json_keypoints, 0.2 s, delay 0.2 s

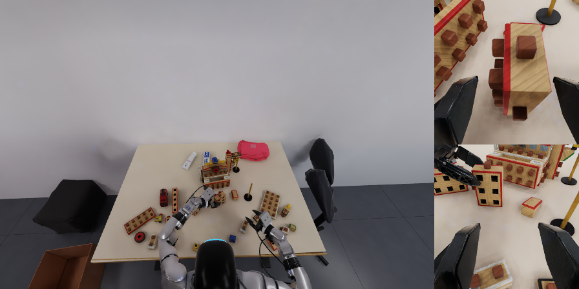R 291 -178 130, 72 65 -26, 67 -74 0, 50. L 404 1 78, 50 -70 -51, -81 -59 1, 66. Camera -61 -8 1004, 70 1 -72, 2 -100 1
{"right": {"points": [205.5, -256.2, 161.3, 267.9, -152.5, 130.4, 314.7, -204.1, 130.1]}, "left": {"points": [343.9, 85.3, 138.9, 369.5, -24.1, 78.6, 438.8, 26.6, 77.4]}}

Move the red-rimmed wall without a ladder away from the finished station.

{"right": {"points": [205.2, -255.9, 161.1, 267.3, -151.6, 130.2, 315.1, -204.6, 130.0]}, "left": {"points": [348.0, 81.4, 142.0, 374.0, -28.1, 81.8, 444.4, 23.0, 82.0]}}
